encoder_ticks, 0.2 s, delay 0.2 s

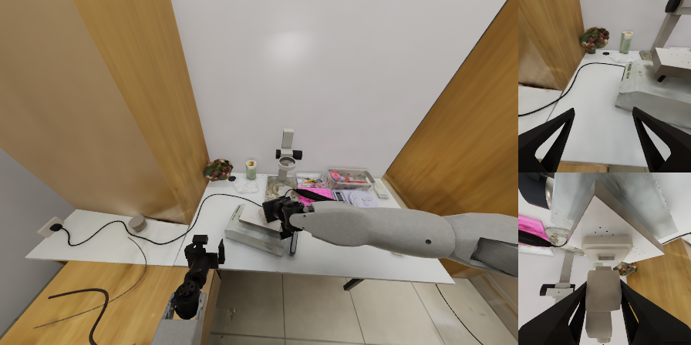R joints -65 -41 89 118 76 19 62, 546 15 217, 66 24 -71, -35 94 -1, 45. L joints -31 5 3 -125 5 27 -1, 445 250 117, 92 1 -38, 0 -100 -1, 89. Torso joints -275. Base. Camera 154 62 746, 74 0 -67, 1 -100 1
1307,1584,3064,3386,2908,2262,2757,45,1697,2099,2077,625,2106,2353,2039,89,-275,0,0,2048

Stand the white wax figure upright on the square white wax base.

1312,1586,3069,3384,2911,2262,2754,39,1697,2099,2077,625,2106,2353,2039,89,-275,0,0,2048
